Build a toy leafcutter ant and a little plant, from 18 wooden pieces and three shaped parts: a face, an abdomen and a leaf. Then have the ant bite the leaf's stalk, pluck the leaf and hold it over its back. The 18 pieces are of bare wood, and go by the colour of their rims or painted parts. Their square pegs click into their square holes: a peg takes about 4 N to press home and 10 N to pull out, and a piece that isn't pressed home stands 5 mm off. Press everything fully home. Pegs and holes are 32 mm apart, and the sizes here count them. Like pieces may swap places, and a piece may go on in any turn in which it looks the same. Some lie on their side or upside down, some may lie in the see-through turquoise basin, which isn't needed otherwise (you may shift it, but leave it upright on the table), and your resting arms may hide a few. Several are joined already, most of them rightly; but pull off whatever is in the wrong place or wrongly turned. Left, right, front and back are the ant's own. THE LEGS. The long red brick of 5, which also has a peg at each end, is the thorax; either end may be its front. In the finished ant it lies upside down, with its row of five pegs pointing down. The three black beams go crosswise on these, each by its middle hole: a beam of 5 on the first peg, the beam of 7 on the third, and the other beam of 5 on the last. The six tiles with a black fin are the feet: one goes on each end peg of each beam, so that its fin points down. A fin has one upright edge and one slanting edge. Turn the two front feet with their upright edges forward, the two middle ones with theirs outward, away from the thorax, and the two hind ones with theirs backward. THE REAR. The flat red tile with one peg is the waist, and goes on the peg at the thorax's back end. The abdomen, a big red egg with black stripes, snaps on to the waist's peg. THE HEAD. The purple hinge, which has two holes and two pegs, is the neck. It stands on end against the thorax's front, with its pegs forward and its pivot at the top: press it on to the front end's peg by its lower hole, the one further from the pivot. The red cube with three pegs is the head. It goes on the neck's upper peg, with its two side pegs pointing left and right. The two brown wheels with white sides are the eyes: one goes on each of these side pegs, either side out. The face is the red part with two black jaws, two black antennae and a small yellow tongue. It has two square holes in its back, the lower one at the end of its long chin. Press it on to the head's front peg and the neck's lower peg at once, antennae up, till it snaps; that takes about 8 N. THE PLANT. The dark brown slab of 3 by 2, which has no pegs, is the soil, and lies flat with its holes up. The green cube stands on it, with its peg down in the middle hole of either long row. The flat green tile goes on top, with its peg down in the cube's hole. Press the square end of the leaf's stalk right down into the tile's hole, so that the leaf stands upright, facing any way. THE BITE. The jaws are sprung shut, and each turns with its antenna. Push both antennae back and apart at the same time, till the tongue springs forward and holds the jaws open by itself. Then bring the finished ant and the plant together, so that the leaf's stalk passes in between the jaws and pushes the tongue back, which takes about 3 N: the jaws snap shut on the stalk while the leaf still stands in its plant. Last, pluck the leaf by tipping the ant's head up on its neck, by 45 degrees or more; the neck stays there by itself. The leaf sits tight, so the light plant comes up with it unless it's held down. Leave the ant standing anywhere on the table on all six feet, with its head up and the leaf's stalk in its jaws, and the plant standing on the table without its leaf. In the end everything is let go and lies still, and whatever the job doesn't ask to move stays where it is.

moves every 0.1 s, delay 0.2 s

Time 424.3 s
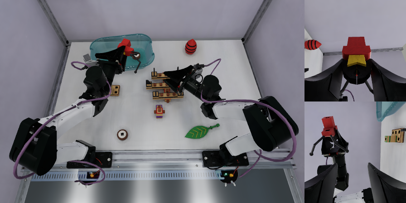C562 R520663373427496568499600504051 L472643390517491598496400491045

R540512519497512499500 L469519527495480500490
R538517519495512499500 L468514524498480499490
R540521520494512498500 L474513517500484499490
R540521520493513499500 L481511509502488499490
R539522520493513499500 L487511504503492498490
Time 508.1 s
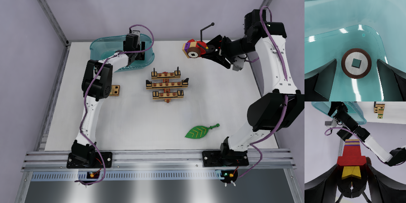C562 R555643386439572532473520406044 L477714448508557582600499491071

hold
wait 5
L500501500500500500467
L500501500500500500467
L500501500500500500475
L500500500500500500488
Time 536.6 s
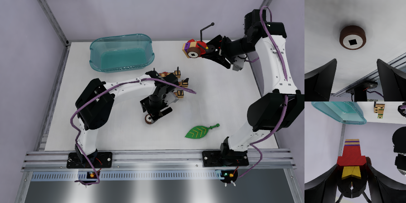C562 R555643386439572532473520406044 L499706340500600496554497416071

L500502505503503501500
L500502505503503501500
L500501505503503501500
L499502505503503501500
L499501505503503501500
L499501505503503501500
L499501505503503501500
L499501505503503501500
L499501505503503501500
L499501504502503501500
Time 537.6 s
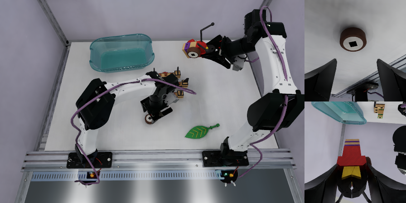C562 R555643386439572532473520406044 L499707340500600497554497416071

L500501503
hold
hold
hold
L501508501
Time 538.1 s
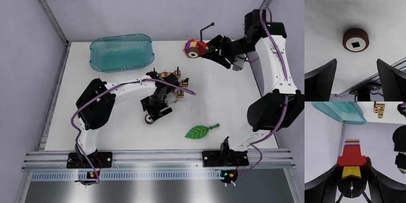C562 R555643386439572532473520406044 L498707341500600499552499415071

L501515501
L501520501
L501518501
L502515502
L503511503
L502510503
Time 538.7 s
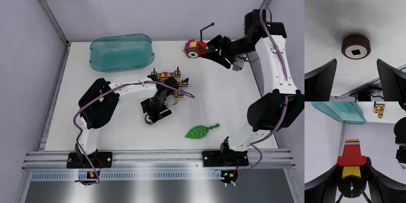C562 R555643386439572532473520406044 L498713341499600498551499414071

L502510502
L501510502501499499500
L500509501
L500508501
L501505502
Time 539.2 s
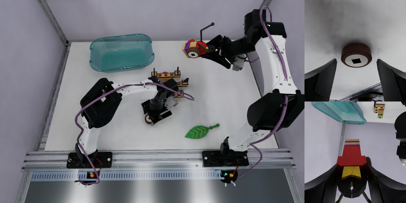C562 R555643386439572532473520406044 L499717342499600499551499414071

L501503502
L501502501
hold
hold
hold
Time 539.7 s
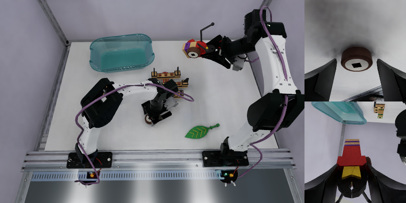C562 R555643386439572532473520406044 L499718342500600500551500414071

L499501500500499501467
L499501500500499501467
L499500500500499500475
L499499500500499500488
L499499500500499500488
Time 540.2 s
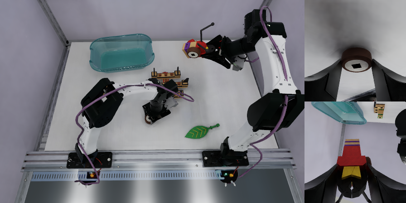C562 R555643386439572532473520406044 L499718342500600500551500414051

L500499500500499500488
R498502502502497500490 L501485501501499499490
R497504503504495499490 L502470502502499498490
R496506505506492499490 L503455503502499497490
R496506505506492499490 L505454504503499496490
R494510507509488499490 L507443505505504494490
R491514510512485498490 L504439504506509495490
R491514509511486499490 L502446503505510496490
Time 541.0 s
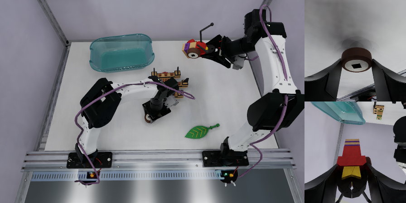C562 R555644386438571533480526406044 L499710343500600500550500414051

R490518510512483499490 L503451504506516496490
R490519510514481499490 L502456504507520496490
R489521511517479498490 L502457505508524497490
R488523511519478498490 L505455507510527496490
R488523509520477498490 L507453509511528495490
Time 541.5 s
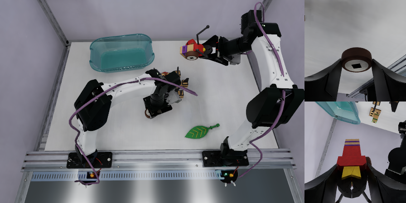C562 R553648389434568532495539408044 L499701343501600504535503406051

R488522509521477498490 L507453510511528495490
R488522508521477498490 L506453509511528495490
R486523507521477498490 L505453508511528496490
R482522503520476499490 L504453506511529497490
R479521500520476499490 L504452506511529497490
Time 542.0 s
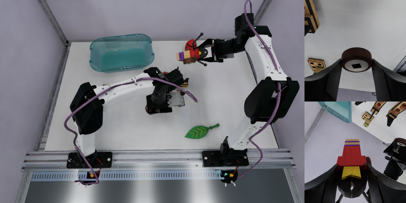C562 R549654392429564530518557420044 L501691345504599511504511401051

R474519494519475500490 L503452505511528497490
R471518490518475501490 L502452505512528498490
R467516486518474501490 L502451504512528498490
R466516484517474502490 L503451503512528498490
R465516482516475502490 L502451503512528498490
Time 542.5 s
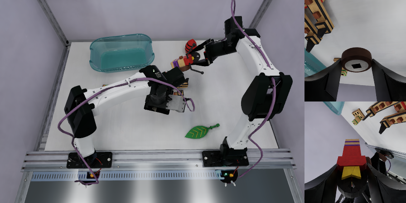C562 R540659389423560523539572442044 L502681346508598518471520406051

R466516480516475503490 L501451503512528499490
R467516479516476503490 L501450502512528499490
R468516479516475504490 L501450501513527500490
R469515478516476504490 L500451499513527500490
R469515477516476505490 L499451498513527500490
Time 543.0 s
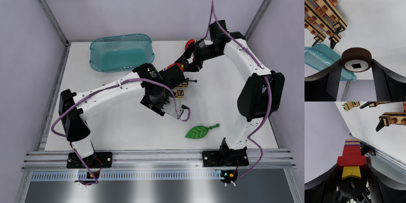C562 R527662380418556509552581472044 L504670346513596525439527425051

R470516476516476505490 L498451498513527500490
R470516475516476506490 L498450498513527500490
R471515475516476507490 L498453497513527501490
R473515475515477507490 L498458496512526502490
R481513482511482506490 L497466497510520502490
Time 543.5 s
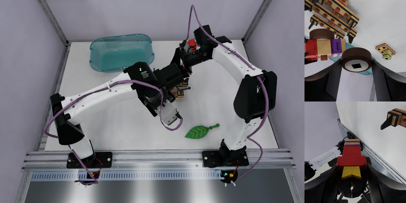C562 R516665371415552497552585499044 L504660345517594530420531449051

R486511486509486505490 L499480501508514501490
R490511490507489505490 L501490503506509500490
R491511491505491504490 L502496504505506499490
R491510490504491504490 L502500504504504498490
R491508491503492504490 L503499504503504497490
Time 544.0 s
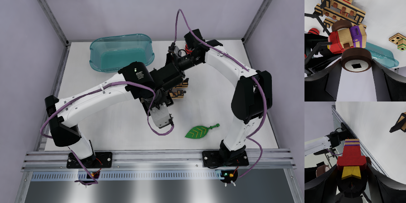C562 R511668366414550489548586519044 L505658345516593532410527467051

R492508492502493504490 L503496505503503496490
R493508493501494504490 L503495505503502496490
R493509493501494503490 L503496504503502496490
R493508492501494503490 L502497504503502497490
R494508493501494503490 L502496503503502497490
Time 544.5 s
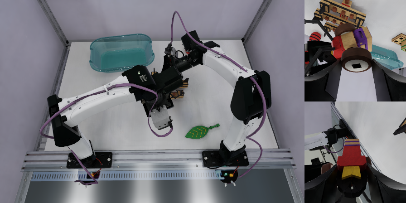C562 R509668364414549487545586524044 L506662345516593532408526470052

R496508494500495503490 L501492503503501496490
R497508496499496503490 L500490503503500496490
R497508496499497502490 L500489503502500496490
R497508497498497502490 L499489502502500496490
R497508497498497502490 L499489502502500496490
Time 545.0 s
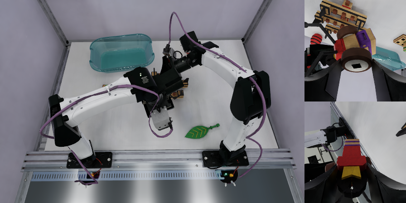C562 R509668363414549485544586527044 L507663346516593533408526472052

R497508497498497502490 L499489502502500496490
R498507497498497502490 L499490502502500496490
R498506496498497502490 L499489502502500496490
R498506497498498502490 L499490502502500496490
R498504497 L498490502502499496490
R498504497 L498490502502499496490
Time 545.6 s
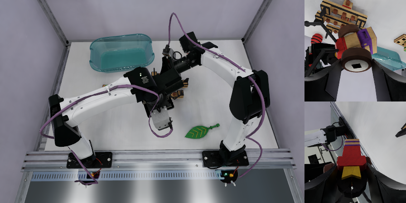C562 R508669363414548484543586527044 L507663346516593533408526472052

R498504497 L498490502502499496490
R498504497 L498489502502499496490
R498504497 L498489502502499496490
R498503497 L498489502502499496490
R498503497 L498489502502499496490
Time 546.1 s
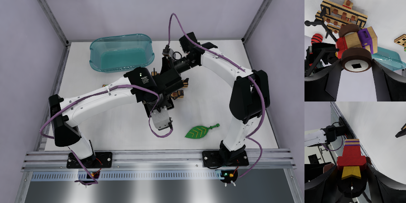C562 R508669363414548484543586527044 L507663346516593533408526472052

R499503497 L498489502502499496490
R499503498 L498490502502499497490
R499503498 L498491501502499497490
R499503498 L498494501
R499503498 L499497502
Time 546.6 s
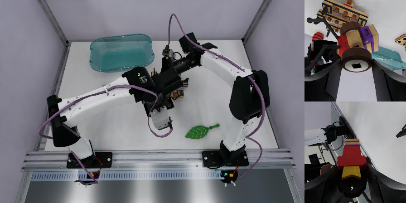C562 R508669363413547484542587527044 L507661346518592534408529472052

R499503498 L500498501
R499502498
R499502498
R499502499
R499502499
R499502499
R499502499
R499502499
R499502499
R500502499
hold
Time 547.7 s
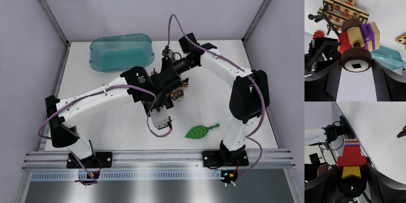C562 R508670362413547483542587526044 L506661346519592535408529472052

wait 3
L501503502500501501490
L501506504
L502508505500501502490
L502510505499501503490
L502514504499502505490
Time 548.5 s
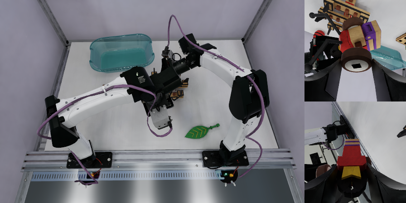C562 R508670362413547482541587526044 L507661347519592535409530472052

L503516504499503506490
L503517503499503506490
L503517503499503506490
L503518503499502506490
L502518503498502506490
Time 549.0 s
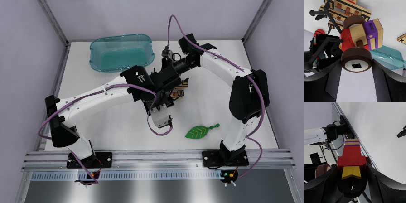C562 R508670362413547482541587526044 L507661348520591536409530472052

L501518502498502506490
L501518502498502506490
L501517501498502506490
L501517501498502506490
L501517501498502506490
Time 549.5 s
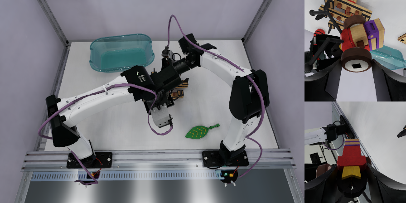C562 R508670362413547482541587526044 L507661348519591536409530472052

L501517501498502506490
L501517501498502506490
L501515500498502505490
L500509500499501503490
L500502500
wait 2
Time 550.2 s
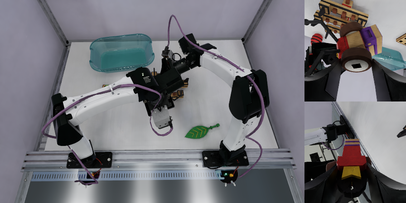C562 R508670362413547482541587526044 L507665348515593534407525473052

L501501500500501501490
L501503501499501502490
R499497499 L502504500
R498494497499499502490 L503504500
R498491495497499502490 L500505500498500501490
R498489494496499503490 L498506499498500502490
R498488492495499503490 L494508500497499504490
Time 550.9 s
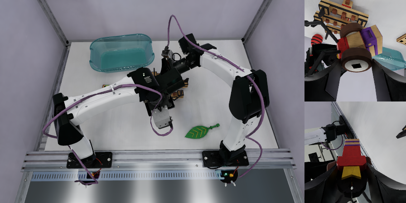C562 R508670362413547483541587528044 L508666349515593534407524474052

R498486491494499504490 L489509501497499505490
R499486490494499504490 L484511501497498507490
R500485488493498504490 L479512502497497509490
R500485487492498504490 L477513501497497510490
R501484486491498504490 L476512500497497510490
R501484485490498503490 L477511499497497510490
R501484485490499503490 L478509500498497510490
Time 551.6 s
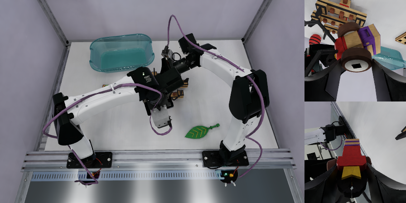C562 R508670363413546483540587530044 L506667349513593533406522473052

R500483484490499503490 L479510500498497509490
R501482485490499504490 L479510500498497508490
R500483485490499504490 L479512501497499504490
R500483485490499504490 L480513501496500500490
R500482485490498504490 L481513500495501496490
R500481485490498504490 L483512500494502494490
R499481485490498504490 L486513499493502493490
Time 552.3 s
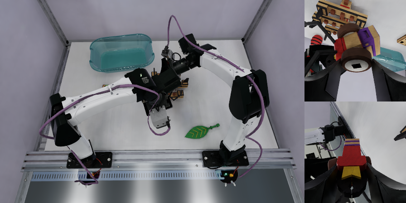C562 R508671363413547484540586530044 L506668350521592533407529476052

R499481486491498504490 L490513499493503492490
R498480486491498505490 L492513498493504492490
R497479486491498505490 L495513497494504492490
R495472483490497507490 L497516495493504494490
R493466481489496509490 L499519494492503496490
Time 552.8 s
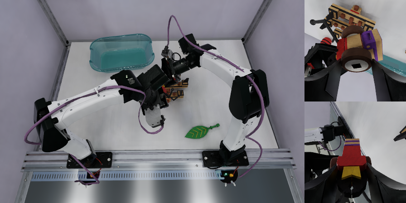C562 R508671363413547483540586531044 L506669350536589528411542481052

R493466481489496509490 L499518494493502499490
R492462479488495511490 L498520493493502501490
R492458477487495512490 L498521492493501503490
R491455475487494513490 L498522492492501503490
R490453474486494514490 L498524491491501504490
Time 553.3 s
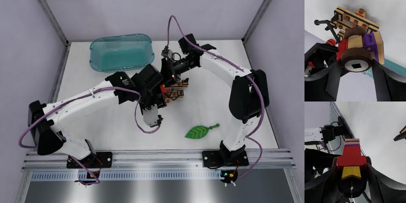C562 R508671363413547484541586530044 L506669350542587526413547482052

R490450473485493515490 L499525491491502504490
R489448471485493516490 L499526490491502504490
R489446470485492517490 L499528490490502505490
R489446471485492517490 L500527490491501506490
R489446471485492517490 L500527490491501507490
R489446471485492517490 L500526490491501506490
R489446471485492517490 L500526490491501506490
R489446471485492517490 L500525490491501506490
R489446471485492517490 L500526490491501506490
R489446471485492517490 L500526490491501507490
R489446471485492517490 L500526490491501506490
R489446471485492517490 L500526490491501506490
R489446471485492517490 L500525490491501506490
R489446471485492517490 L500526490491501506490
R489446471485492517490 L500526490491501506490
R492459478489494512490 L500513495496501503490
R494472485492496509490 L500501500500500500490
R494472485492496508490 L500501500
R496482490495497506490 L500497501501500499490
R497489495497499503490 L500494501
R499495498499499501490 L500491502502499498490
R499498499499500501490 L500490502502499498490
R501502501500500499490 L501490502502499498490
R502505503501501498490 L501490501502500497490
R503508504501501497490 L501490501502500497490
R503510505502502496490 L501489501502500497490
R504513506502502495490 L501489501502499497490
R504513506502502494490 L501489501502500497490
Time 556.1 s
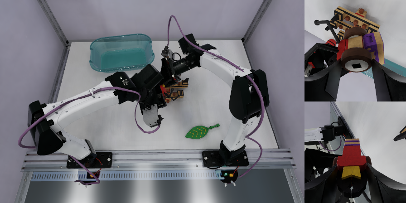C562 R508672363413547484541586531044 L506669350541587527413547482052

R505513506502502494490 L502489501502500497490
R504514506502502494490 L502489501502500497490
R504514506502503494490 L502489501502500497490
R504513505501503494490 L502488501502500496490
R504511505501502494490 L503489501502500496490
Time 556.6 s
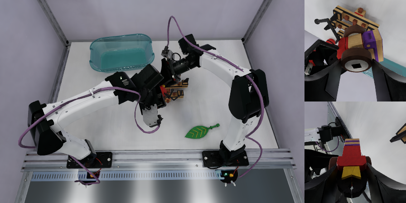C562 R508673364414548485542585532044 L506670351541587527413546482052

R503508506501502495490 L503489500501500496490
R503507506501502496490 L503489500501500496490
R503506505501502496490 L503489500501500496490
R503505505501502496490 L503489500501500496490
R503505505501502496490 L503489500501500496490
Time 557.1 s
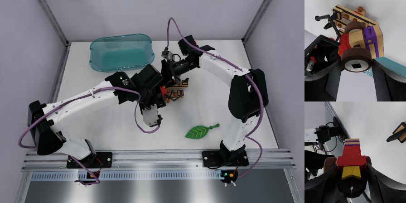C562 R508674364414549484543584532044 L506669351541587528413546482052

R503505505501502496490 L503489500501500496490
R503505505501502496490 L503489500501500496490
R503505505501502496490 L503489500501500497490
R502504505501502496490 L502491500501500497490
R502502504501502497490 L503493500
R501500503 L502495500
R501498502 L502496500
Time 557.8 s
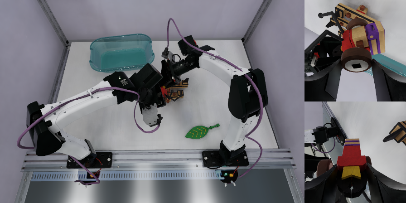C562 R509676364416552486546583532044 L506668351542586529414548483052

R500497501 L502497500
R500497501 L502497500
R500497501 L502497500
R500497501 L502497500
R500497501 L502497500
R500497501 L502497500
R500497501 L502497500
R500497501 L502497500
R500496501 L502497500
R500496501 L502498499
R500497501 L501499499
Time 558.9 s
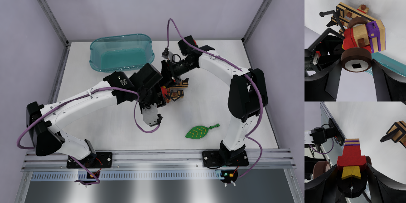C562 R509677365416553487547582533044 L506667351543586529414548483052

R500497501
R500497501
R500498500 L500500500
R500500500
L495491497
L491481495
L492476490501497507490
L494476486501494515490
L495483483501491523490
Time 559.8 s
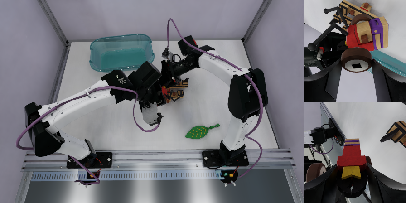C562 R509677365416553487547582533044 L506661351545584530416551484052

L494498482500489528490
L485513488499488527490
L480521495499490522490
L480523501499492516490
L485522503500494512490
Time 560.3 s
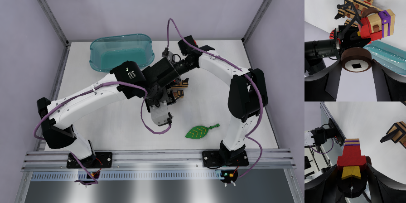C562 R509677365416553487547582533044 L510653345530589534410538480052

L491523504500496509490
L493526504500497509490
L494528505500497509490
L495528505500497508490
L496525506500497508490
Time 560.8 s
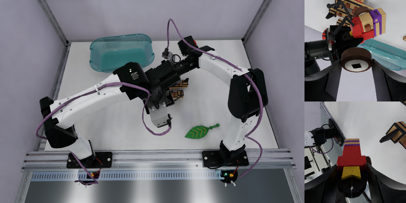C562 R509677365416553487547582532044 L508655346526590534409534477052

L495522505500498507490
L495520504500498507490
L494520503500498508490
L494520503500498508490
L493519502499498508490
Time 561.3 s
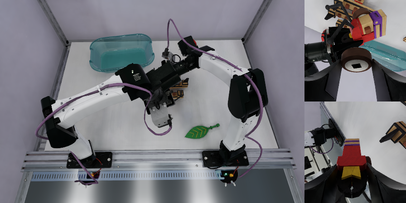C562 R509677365416553487547582532044 L509656346526590535409535477052

L493519502500498508490
L493519502500498508490
L493520502499498508490
L493520502499498508490
L493520502499498508490
L493520502499498508490
L493520502499498508490
L494518502500498508490
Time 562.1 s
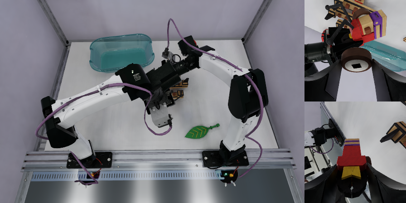C562 R509677365416553487547582533044 L509657346526590535409535477052

L495512502500498506490
L496505501500499503490
L497501500
L497500499
L497501499
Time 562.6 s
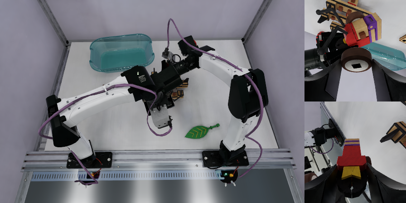C562 R509677365416553487547582533044 L508661347520592534408529475052

L497500499
L497500499
L497500499
L497500499
L497500499
L497500499
L497500499
L492505498504500499490
L488509497508500497490
L492511500508500496490
L503500504508501493490
L515495508506501491490
L515498507505502493490
L513500506504502495490
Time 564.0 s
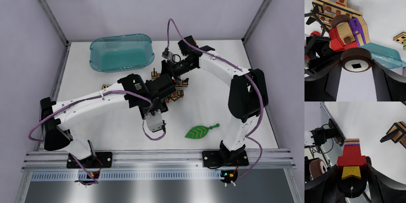C562 R509677365416553487547582533044 L503667347518591539407529475052

L512501505503502496490
L511501505503502496490
L510503505503502497490
L509503504502502498490
L508500504502502498490
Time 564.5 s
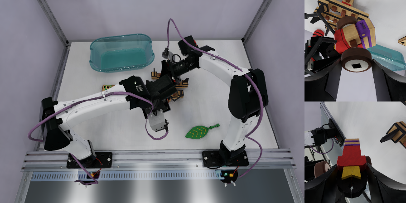C562 R509677365416553487547582533044 L505669348520589540408532476052

L507498504502502498490
L507498503502502498490
L506498503502502499490
L506499503
L505499503
